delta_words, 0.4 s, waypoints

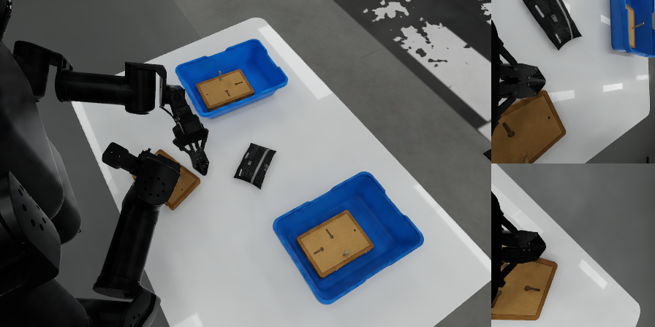R -324 912 433, -49 85 16, 32 0 95, 0. L -131 908 489, 26 79 -56, -91 0 -41, 0. Camera 934, -1 87 50, 100 1 0

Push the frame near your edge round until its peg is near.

R up 5 away 14 tipaway 0 L right 8 up 4 near 12 tipaway 0 open 1
